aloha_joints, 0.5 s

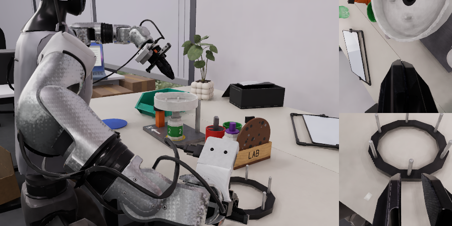R joints 30 -66 -5 26 60 -26 60, 183 -344 48, 75 45 -49, 52 -85 1, 21. L joints -91 76 -78 9 -12 -32 -47, 342 97 181, 38 -58 -72, -45 57 -69, 0. Camera -116 -660 327, 49 82 -29, 86 -51 0
[-1.594, 1.321, -1.355, 0.148, -0.213, -0.551, -0.817, 0.00, 0.525, -1.152, -0.087, 0.452, 1.039, -0.456, 1.048, 0.26]

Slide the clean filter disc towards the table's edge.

[-1.499, 1.410, -1.406, 0.290, -0.495, -0.487, -0.955, 0.00, 0.525, -1.152, -0.087, 0.452, 1.039, -0.455, 1.048, 0.25]
